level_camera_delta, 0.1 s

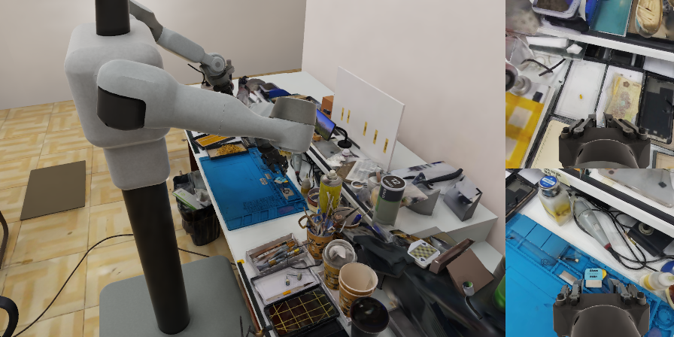R 95 800 1125, 24 91 33, 80 0 -60, 48. L -72 771 1567, 35 91 24, 57 0 -82, 15. Camera 852, 0 57 82, 100 1 0

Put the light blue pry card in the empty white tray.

R501500506500500500501 L500500500500500500501
